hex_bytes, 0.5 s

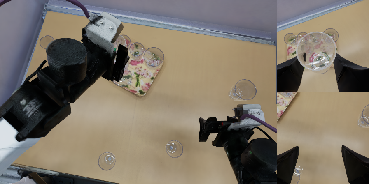R 240 549 51, -3 52 85, 100 1 3, 83. L -55 436 220, 49 40 78, 84 1 -53, 53. Camera 757, 0 97 24, 100 0 0

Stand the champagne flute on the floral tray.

80080080080080080001978C8419077FD80380A8B1
